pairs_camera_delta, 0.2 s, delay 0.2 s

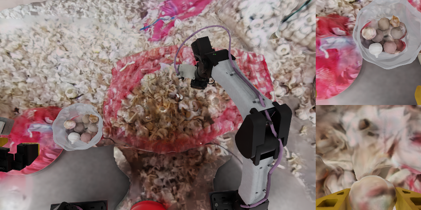R 175 -113 756, 2 7 100, 19 -98 7, 40. L -409 115 504, 8 -16 98, 99 14 -6, 94. Camera 789, 0 -34 -94

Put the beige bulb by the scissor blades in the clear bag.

R: position x=-4 y=-14 z=-30 rotation rx=+3.4 ry=-0.3 rz=+0.5 grip=-40 | L: position x=+0 y=+0 z=+0 rotation rx=+0.1 ry=+0.0 rz=+0.0 grip=+1
